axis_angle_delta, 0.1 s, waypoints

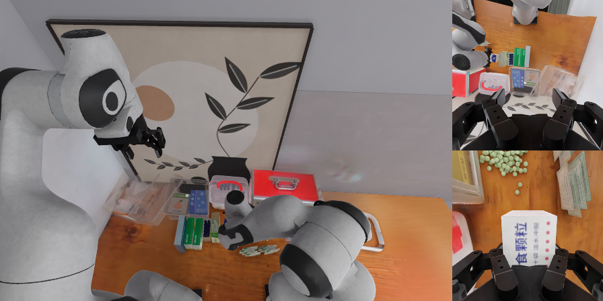R 302 -22 94, 0 -1 -100, -98 20 0, 51. L 322 251 681, 1 0 -100, 0 100 0, 72. Camera -76 32 1139, 65 -3 -76, -6 -100 -1

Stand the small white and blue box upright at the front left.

right position: -0.5 0.0 0.5; rotation: 0.66 0.75 -0.02 0.3; gripper: 5.1
left position: -0.1 0.0 0.0; rotation: -0.25 0.53 -0.81 0.2; gripper: 7.2
